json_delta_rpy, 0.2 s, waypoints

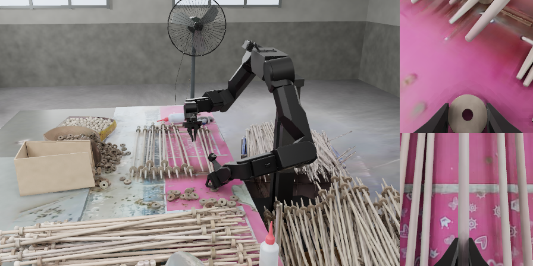R 351 -83 67, -4 50 -86, 100 3 -4, 9. L 311 319 14, 46 -60 -66, -79 -61 0, 33. Camera 508 1850 811, -9 -93 -34, -100 10 0

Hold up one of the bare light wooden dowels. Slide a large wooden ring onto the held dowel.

{"right": {"position": {"x": -0.3, "y": 0.6, "z": 0.6}, "rotation": {"roll": 0.1, "pitch": 0.0, "yaw": 0.0}, "grip": 0.00}, "left": {"position": {"x": -0.5, "y": 0.7, "z": 0.3}, "rotation": {"roll": 0.1, "pitch": 0.1, "yaw": 1.0}, "grip": 0.00}}
